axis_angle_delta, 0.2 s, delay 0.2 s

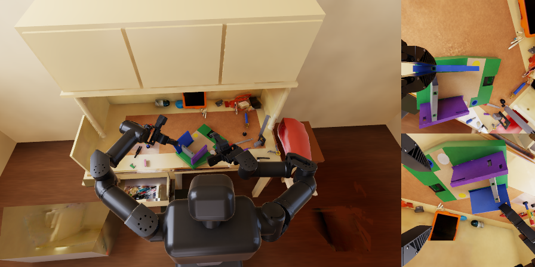R 497 -56 165, 72 38 -57, 51 27 82, 94. L 536 170 106, 16 -61 -78, -68 -64 36, 12. Camera -165 36 1249, 55 -2 -83, -5 -100 -1

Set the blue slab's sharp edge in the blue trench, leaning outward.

right position: 0.0 0.0 0.0; rotation: 0.89 -0.32 0.31 0.1
left position: 0.0 -0.4 -0.5; rotation: 0.90 0.44 -0.02 4.0; gripper: 0.0
